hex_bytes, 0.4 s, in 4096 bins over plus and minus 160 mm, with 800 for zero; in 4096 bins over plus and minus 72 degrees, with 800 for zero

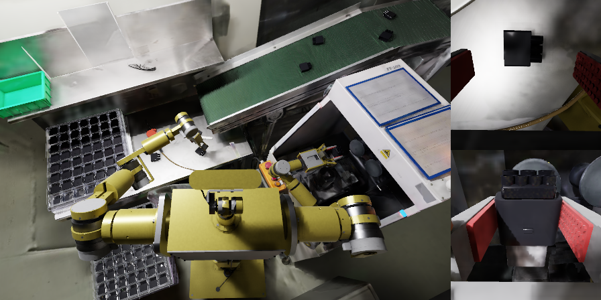R 550 1086 565, 93 11 34, 34 3 -94, 49. L -162 1239 694, 11 98 14, 79 0 -61, 82. Camera 1341, -1 88 47, 100 1 0

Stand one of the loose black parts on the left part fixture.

76680F8108047FB805EB8800800800800800800000
